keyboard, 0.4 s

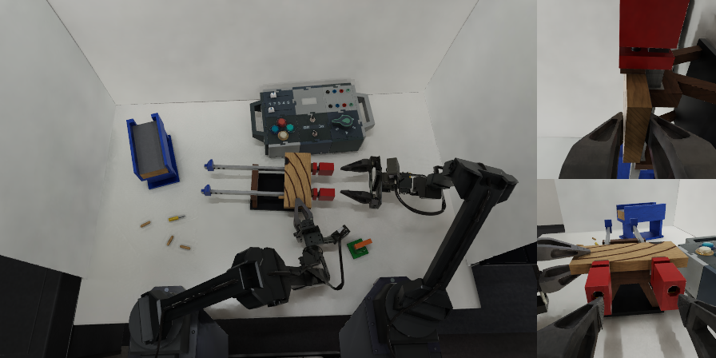R 214 902 380, -99 6 10, 10 1 99, 66. L 77 909 312, -22 0 97, -1 100 0, 16. Camera 1017, -1 92 39, 100 1 0

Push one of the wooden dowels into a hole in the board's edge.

R> d2 f11 w1 i2 q2 j2 L> x16
